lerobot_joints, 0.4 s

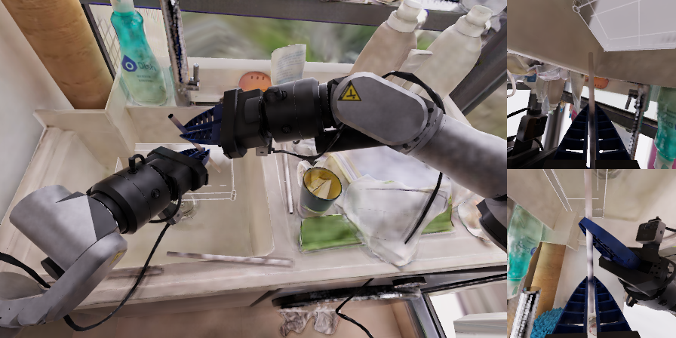R joints -52 -51 47 -101 79 -37 -145, 420 60 160, 19 86 -48, -97 11 -20, 8. L joints -8 31 -29 -122 -164 -36 67, 437 33 80, 75 -54 -38, 49 84 -21, 9. Camera 115 7 507, 53 -15 -83, -10 -99 12
{"right_j1.pos": -52.5, "right_j2.pos": -50.9, "right_j3.pos": 46.6, "right_j4.pos": -101.3, "right_j5.pos": 78.6, "right_j6.pos": -37.4, "right_j7.pos": -145.2, "right_grip.pos": 8, "left_j1.pos": -8.1, "left_j2.pos": 31.4, "left_j3.pos": -28.8, "left_j4.pos": -121.6, "left_j5.pos": -163.8, "left_j6.pos": -35.8, "left_j7.pos": 67.2, "left_grip.pos": 8}

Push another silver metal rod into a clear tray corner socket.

{"right_j1.pos": -52.4, "right_j2.pos": -51.3, "right_j3.pos": 46.4, "right_j4.pos": -101.5, "right_j5.pos": 78.5, "right_j6.pos": -37.5, "right_j7.pos": -145.1, "right_grip.pos": 21, "left_j1.pos": -8.0, "left_j2.pos": 31.4, "left_j3.pos": -28.8, "left_j4.pos": -121.7, "left_j5.pos": -163.9, "left_j6.pos": -35.7, "left_j7.pos": 67.2, "left_grip.pos": 0}
